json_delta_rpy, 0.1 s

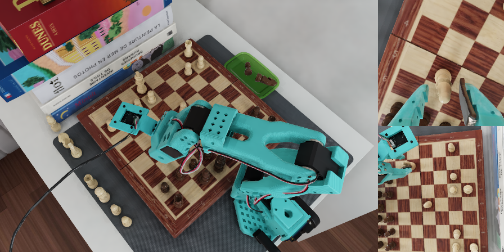R 173 77 71, 40 20 -89, 47 -88 2, 17. Camera -26 180 559, 34 -29 -89, -64 -77 1

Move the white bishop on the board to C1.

{"arm": {"position": {"x": 0.1, "y": 0.1, "z": -0.7}}}
